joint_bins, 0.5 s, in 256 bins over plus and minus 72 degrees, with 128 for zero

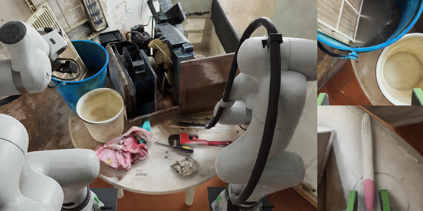R joints -3 15 -6 -160 -8 192 58, 438 -366 17, 29 -5 -95, -80 -55 -22, 28. L joints 4 -63 5 -161 2 127 11, 353 356 393, 49 2 -87, -3 -100 -3, 91. Camera -373 -1 1083, 64 0 -77, -1 -100 0

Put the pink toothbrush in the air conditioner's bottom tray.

127 124 129 126 127 124 128 0 128 128 128 128 128 128 128 255
